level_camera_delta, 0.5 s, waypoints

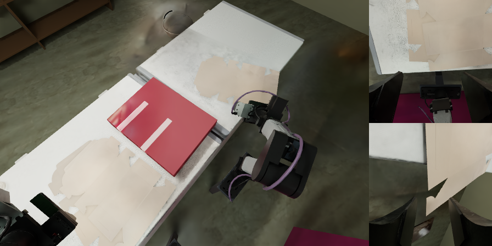R 354 736 408, -1 70 71, 23 -69 68, 47. L -304 474 -58, -34 88 32, 70 1 71, 87. Camera 777, 0 91 42, 100 0 0

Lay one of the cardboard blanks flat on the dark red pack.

R503519520499500500499 L500500500500500500500
